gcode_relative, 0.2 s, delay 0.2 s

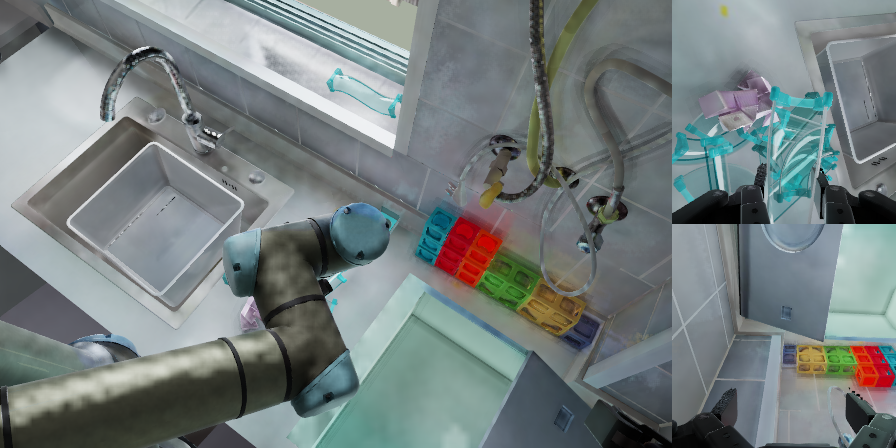R 377 -285 628, 48 -3 -87, 1 100 -3, 88. L 408 217 350, 0 44 -90, 29 86 42, 38. Camera 166 -47 1156, 39 27 -88, 56 -83 0

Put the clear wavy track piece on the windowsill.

T2 G91 G1 X26.8 Y19.4 Z15.4 A-1.8 B-3.3 C5.1 S0.0
